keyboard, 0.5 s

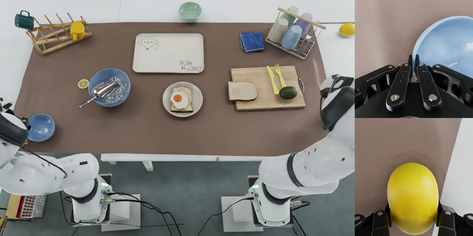R 705 1111 515, 2 100 -2, 99 -2 12, 51. L -717 1081 455, 20 98 1, 97 -20 -10, 7. Camera 1129, -2 91 42, 100 2 0

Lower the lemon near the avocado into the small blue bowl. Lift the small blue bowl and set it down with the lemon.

R> x40 L> x7
